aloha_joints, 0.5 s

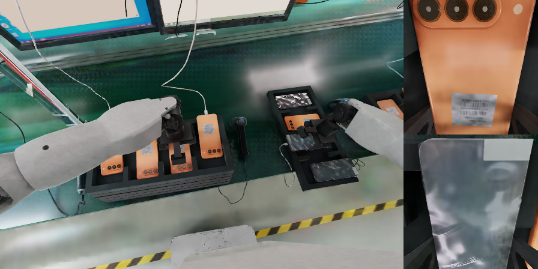R joints -8 -60 32 86 17 -8 66, 457 -445 30, -1 17 -99, 100 1 -1, 75. L joints 57 44 -86 -106 -33 -24 78, 468 95 150, -1 0 -100, -2 100 0, 75. Torso joints -205. Base. Head -9 63. Camera 168 49 803, 45 -6 -89, -15 -99 -1
[0.999, 0.764, -1.500, -1.846, -0.584, -0.422, 1.355, 0.83, -0.138, -1.045, 0.566, 1.501, 0.299, -0.138, 1.153, 0.84, -0.205, 0.000, 0.000, 0.000, -0.150, 1.102]

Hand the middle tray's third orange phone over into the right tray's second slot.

[1.025, 0.781, -1.490, -1.874, -0.527, -0.425, 1.413, 0.38, -0.112, -1.101, 0.536, 1.574, 0.255, -0.157, 1.187, 0.39, -0.205, 0.000, 0.000, 0.000, -0.150, 1.102]
